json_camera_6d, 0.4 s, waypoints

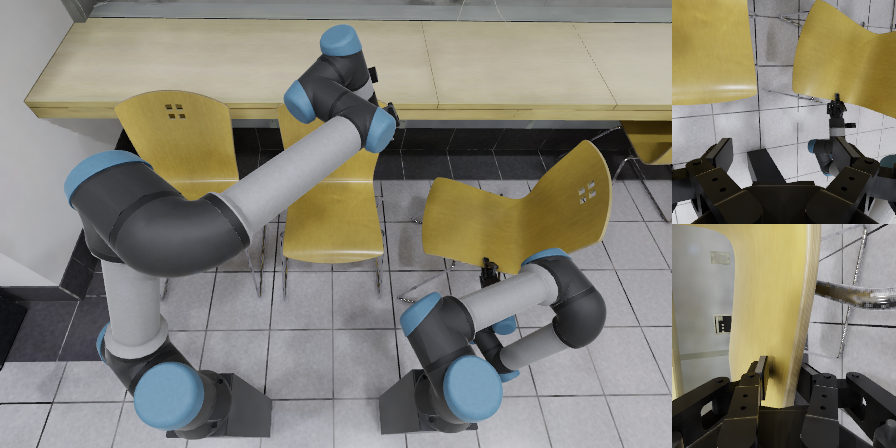R 590 158 1415, 10 -63 77, -5 77 63, 20. L 99 -216 928, 32 49 81, 95 -17 -27, 85. Camera 988, 2 -52 -86
{"right": {"position": [0.590, 0.158, 1.415], "rotation": [0.994, 0.098, -0.049, -0.045, 0.774, 0.632], "gripper": 0.020}, "left": {"position": [0.099, -0.216, 0.928], "rotation": [-0.005, -0.858, 0.514, 0.947, -0.170, -0.274], "gripper": 0.085}}

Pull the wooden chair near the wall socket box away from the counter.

{"right": {"position": [0.586, 0.182, 1.400], "rotation": [0.994, 0.099, -0.047, -0.047, 0.775, 0.631], "gripper": 0.004}, "left": {"position": [0.099, -0.216, 0.928], "rotation": [-0.006, -0.858, 0.514, 0.947, -0.171, -0.273], "gripper": 0.085}}
